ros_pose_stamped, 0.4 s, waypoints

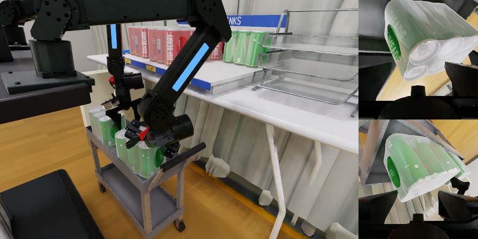R 226 -194 -159, 34 73 -60, -60 65 46, 86. L 229 -44 -158, -25 -59 -77, 48 -76 43, 86. Camera -86 -667 205, 61 65 -45, 73 -68 2
right_pose: {position: {x: 0.2257, y: -0.1939, z: -0.1592}, orientation: {x: -0.233, y: 0.862, z: 0.345, w: 0.288}}
right_gripper: {position: 0.0856}
left_pose: {position: {x: 0.2294, y: -0.0441, z: -0.1583}, orientation: {x: 0.918, y: 0.201, z: -0.196, w: 0.280}}
left_gripper: {position: 0.0856}

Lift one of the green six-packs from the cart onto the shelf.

right_pose: {position: {x: 0.2249, y: -0.1878, z: -0.1687}, orientation: {x: -0.237, y: 0.860, z: 0.346, w: 0.291}}
left_pose: {position: {x: 0.2301, y: -0.0537, z: -0.1664}, orientation: {x: 0.916, y: 0.199, z: -0.200, w: 0.287}}
